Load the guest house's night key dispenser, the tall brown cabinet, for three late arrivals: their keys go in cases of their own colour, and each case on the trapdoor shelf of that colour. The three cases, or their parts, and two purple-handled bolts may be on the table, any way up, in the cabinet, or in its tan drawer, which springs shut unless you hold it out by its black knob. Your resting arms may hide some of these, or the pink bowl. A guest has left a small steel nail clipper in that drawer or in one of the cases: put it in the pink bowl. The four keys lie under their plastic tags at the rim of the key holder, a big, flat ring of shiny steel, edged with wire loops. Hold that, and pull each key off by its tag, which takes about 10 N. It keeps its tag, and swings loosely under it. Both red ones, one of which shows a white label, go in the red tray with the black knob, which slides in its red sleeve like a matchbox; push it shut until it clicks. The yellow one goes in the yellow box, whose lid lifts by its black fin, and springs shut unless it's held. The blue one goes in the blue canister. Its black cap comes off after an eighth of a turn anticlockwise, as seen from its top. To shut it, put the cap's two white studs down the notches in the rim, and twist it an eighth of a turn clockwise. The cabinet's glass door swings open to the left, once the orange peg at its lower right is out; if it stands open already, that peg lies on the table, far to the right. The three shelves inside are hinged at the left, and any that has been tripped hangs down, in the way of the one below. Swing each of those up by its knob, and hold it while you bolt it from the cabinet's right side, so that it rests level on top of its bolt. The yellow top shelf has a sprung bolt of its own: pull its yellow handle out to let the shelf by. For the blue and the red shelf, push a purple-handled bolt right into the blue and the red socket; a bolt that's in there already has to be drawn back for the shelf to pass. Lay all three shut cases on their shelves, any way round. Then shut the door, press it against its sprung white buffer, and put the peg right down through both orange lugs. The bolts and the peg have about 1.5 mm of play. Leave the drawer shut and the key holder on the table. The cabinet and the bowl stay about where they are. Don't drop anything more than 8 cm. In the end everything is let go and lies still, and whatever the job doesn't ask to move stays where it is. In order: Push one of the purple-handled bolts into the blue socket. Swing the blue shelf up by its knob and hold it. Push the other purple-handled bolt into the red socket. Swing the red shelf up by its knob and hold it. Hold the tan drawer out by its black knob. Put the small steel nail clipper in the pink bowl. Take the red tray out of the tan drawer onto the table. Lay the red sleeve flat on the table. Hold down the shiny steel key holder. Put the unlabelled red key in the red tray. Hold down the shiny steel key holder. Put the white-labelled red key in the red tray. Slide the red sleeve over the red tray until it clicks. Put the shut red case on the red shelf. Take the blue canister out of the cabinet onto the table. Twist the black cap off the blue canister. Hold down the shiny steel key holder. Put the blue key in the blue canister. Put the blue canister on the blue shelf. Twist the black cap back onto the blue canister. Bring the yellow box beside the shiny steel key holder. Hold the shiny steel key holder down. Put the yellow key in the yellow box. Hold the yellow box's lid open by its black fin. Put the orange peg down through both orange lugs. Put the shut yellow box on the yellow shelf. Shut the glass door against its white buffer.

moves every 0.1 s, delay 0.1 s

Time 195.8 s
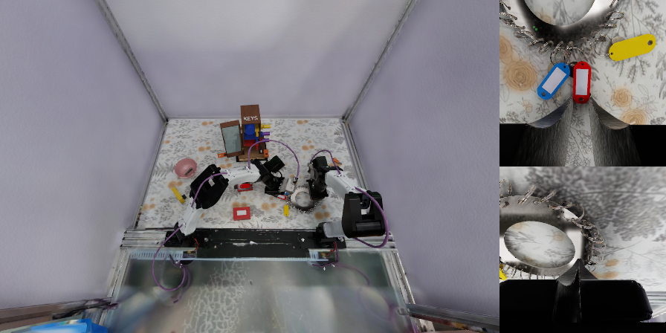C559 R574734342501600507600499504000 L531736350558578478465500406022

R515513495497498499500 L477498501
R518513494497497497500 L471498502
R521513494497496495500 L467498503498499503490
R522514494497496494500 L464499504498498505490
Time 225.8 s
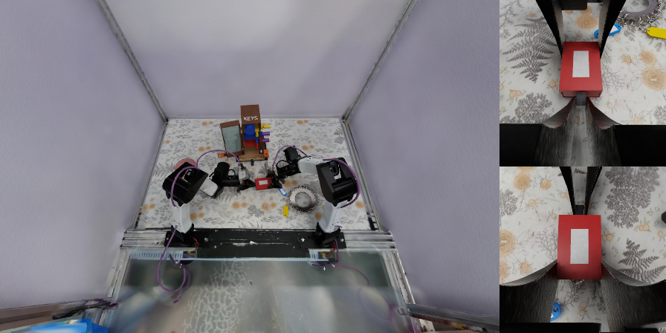C559 R516732366415552489487499599055 L502733364596527513513501401012

R496483505502499502490 L495502499500500500490
R496479506503499503490 L492507497498499502490
R496480506503499503490 L492507497
R495480507504499503490 L493507497
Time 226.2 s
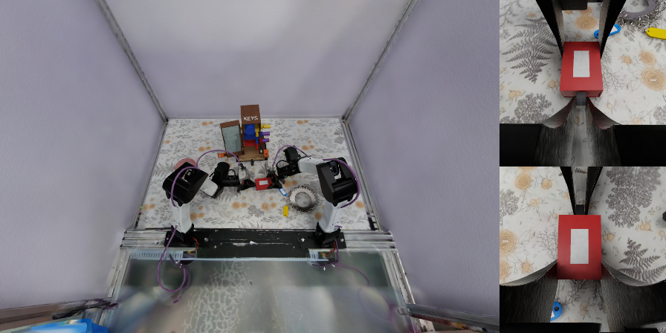C559 R516732366416552489487500599055 L502733364596526513513501401012

R495480507504499503490 L493507497
R495480507504499503490 L493507497
R495480507504499503522 L493507497
R495480508504499503522 L493507497
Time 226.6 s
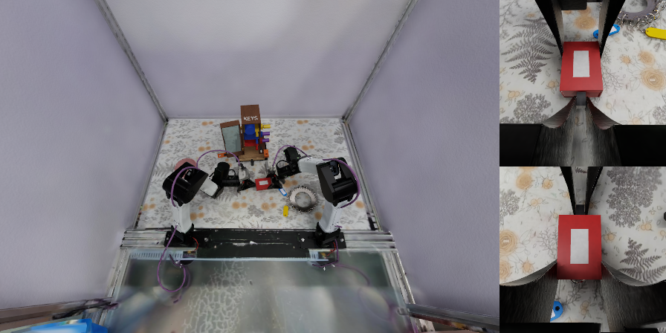C559 R516732366416553488487501599055 L502733364596526512512500401012

R495480508504499503521 L493507497
R494479512506499504500 L493507498
R493478514508499505500 L493506498
R492478515509499505500 L494506498
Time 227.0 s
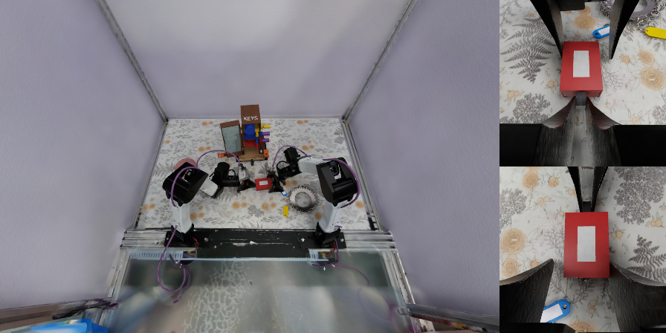C559 R517733364417554486487506599075 L502733364596527512512500401012

R492478515508499505500 L494506498
R492478515508499505500 L494506498
R492478515509499505500 L493506498
R501474516508500505500 L494506498
R510471516507500505500 L494506498
R517466516507500504500 L494506498
R520460517508500505500 L494506498
R518456516509498505500 L494506499
